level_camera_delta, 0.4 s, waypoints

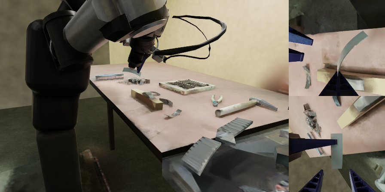R -47 137 894, -13 62 77, -25 73 -63, 41. L -29 175 942, -25 73 -63, -45 49 75, 1. Camera 328, 0 30 95, 100 0 0

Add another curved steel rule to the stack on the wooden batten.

R500500500500500500501 L502496496500500500499
